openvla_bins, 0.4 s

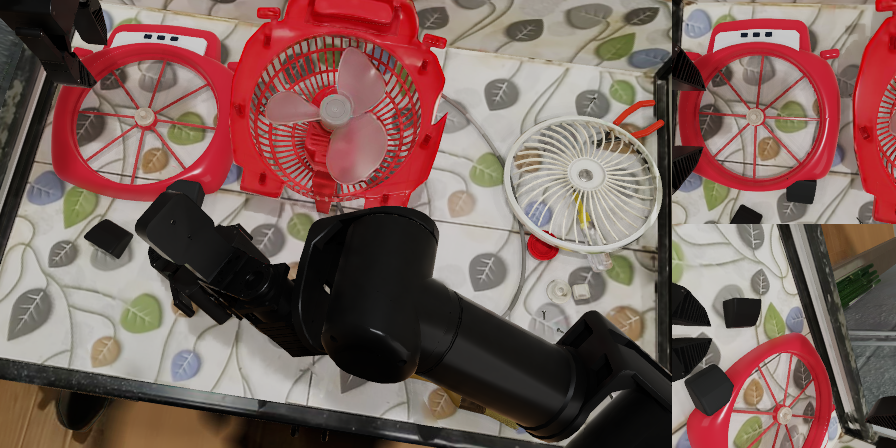R -190 25 730, -64 -20 74, 56 -78 28, 9. L -273 -182 711, 0 32 95, -12 94 -31, 46. Camera 776, 0 -31 -95

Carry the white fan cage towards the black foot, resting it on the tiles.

173 138 121 117 140 139 24 128 128 128 128 128 128 128
